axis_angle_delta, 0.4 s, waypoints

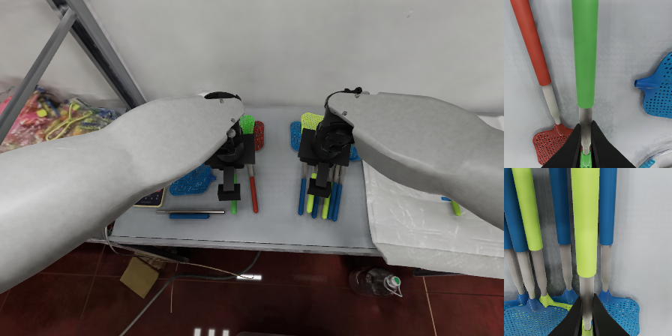R 649 29 55, 14 -3 -99, 16 99 0, 8. L 628 227 61, 14 1 -99, -9 100 0, 8. Base. Head 0 58. Camera 373 155 572, 43 5 -90, 7 -100 -2

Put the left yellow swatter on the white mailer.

right position: 0.9 -12.5 -0.4; rotation: 0.09 0.45 0.89 6.2; gripper: 0.0
left position: -0.7 0.2 -0.9; rotation: 0.30 0.78 -0.55 1.6; gripper: 0.0
base: 0.0 0.0 0.1
